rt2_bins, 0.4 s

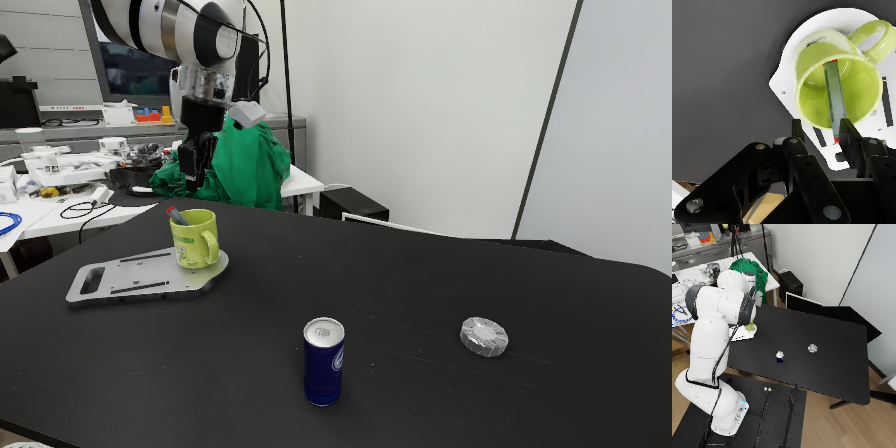R 625 135 179, -7 23 -97, -98 -19 3, 34. Camera 43 -263 408, 89 17 -43, 20 -98 3

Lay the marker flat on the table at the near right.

0 119 130 125 134 129 133 158
